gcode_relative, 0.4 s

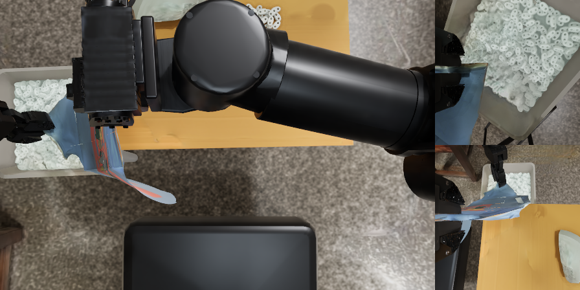R 393 153 329, 1 26 -97, 4 -96 -26, 9. L 384 402 -13, -2 -34 -94, 56 -78 27, 9. Camera 307 -5 907, 4 1 -100, -1 -100 -1

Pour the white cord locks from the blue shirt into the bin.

T1 G91 G1 X-0.8 Y-0.1 Z0.6 A0.0 B0.0 C0.0 S0.0
T2 G91 G1 X-0.1 Y-0.1 Z-0.5 A-0.3 B1.7 C-1.4 S0.0
